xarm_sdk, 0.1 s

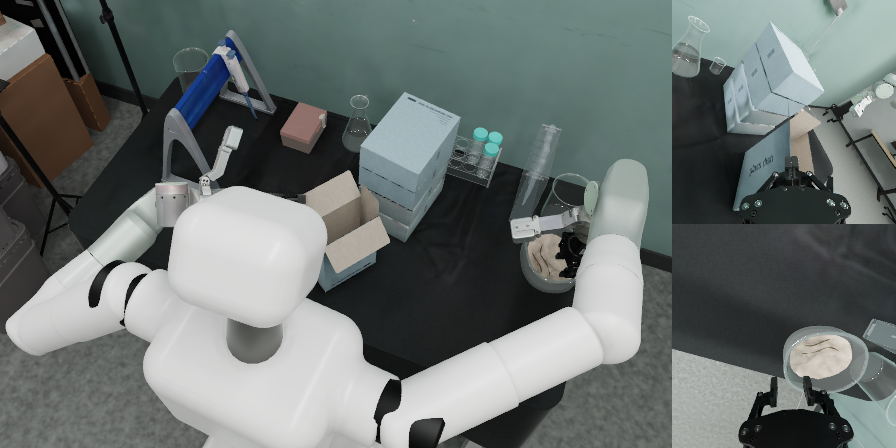R 527 -396 139, 5 5 -100, 91 42 7, 34. L 393 140 226, 63 -72 -29, -38 -61 70, 1. Camera -250 -233 1255, 50 23 -83, 42 -91 0
right.set_servo_cartesian([527.3, -396.1, 139.1, 176.1, -1.6, 114.7])
right.set_gripper_position(410)
left.set_servo_cartesian([392.5, 140.2, 225.6, 112.7, -40.7, 25.7])
left.set_gripper_position(7)

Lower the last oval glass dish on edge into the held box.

right.set_servo_cartesian([529.6, -405.7, 133.4, 176.4, -1.0, 115.5])
right.set_gripper_position(424)
left.set_servo_cartesian([392.5, 140.1, 225.8, 112.7, -40.7, 25.7])
left.set_gripper_position(0)
